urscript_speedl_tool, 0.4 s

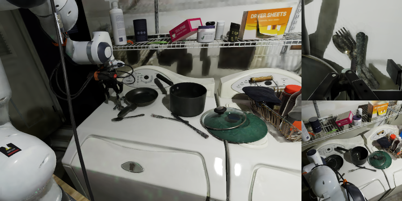R -241 396 742, -2 100 0, -98 -2 20, 51. Camera 460, -3 50 86, 100 6 0

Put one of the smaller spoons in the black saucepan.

speedl(in_tool([-0.001, -0.001, 0.000, 0.00, 0.02, 0.00]), a=5)
rq_move(104)
